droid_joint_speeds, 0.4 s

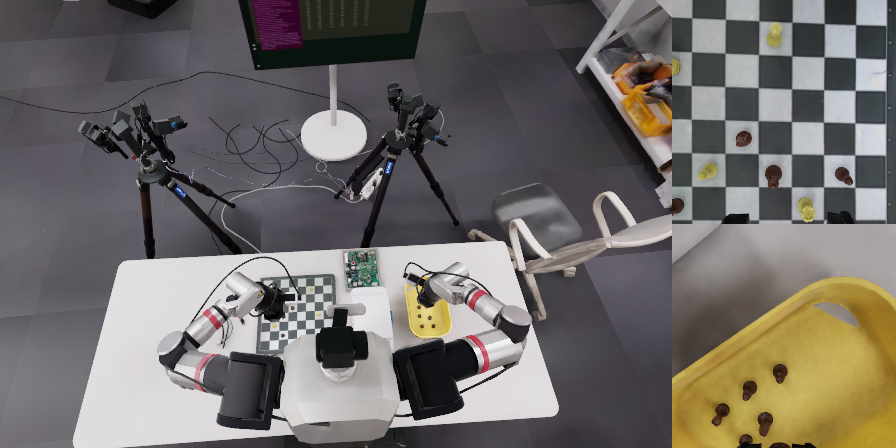R joints -32 -78 42 -99 107 -55 64, 307 -358 145, 8 10 -99, 81 -59 0, 11. L joints -31 59 -31 -109 -110 -71 -40, 286 201 174, -2 -34 -94, -100 -4 4, 30. Camera -90 7 1497, 48 -2 -88, -6 -100 -1

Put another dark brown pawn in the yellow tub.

[-0.03, 0.49, 0.13, 0.93, -0.01, 0.25, -0.59, 1.00, -0.56, -0.46, -0.62, 0.43, -0.70, -0.25, -0.36, 0.66]
